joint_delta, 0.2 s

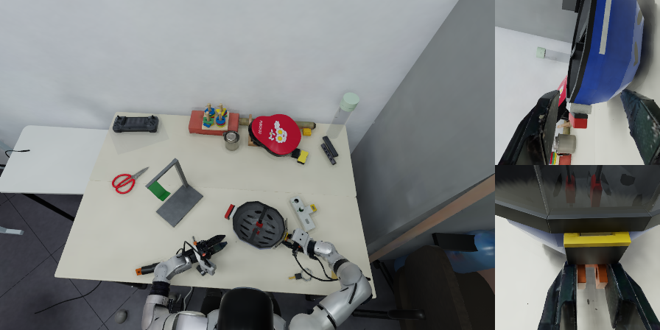R joints -82 -66 131 12 85 -39 33, 304 -122 54, 30 81 -50, 93 -36 -1, 19. L joints -5 45 -3 6 39 -57 -6, 270 104 94, 53 -84 -10, -23 -3 -97, 50. Camera 46 19 1061, 49 2 -87, 7 -100 2

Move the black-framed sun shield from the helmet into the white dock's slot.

R544477468419456476381496 L501532446409301629326499
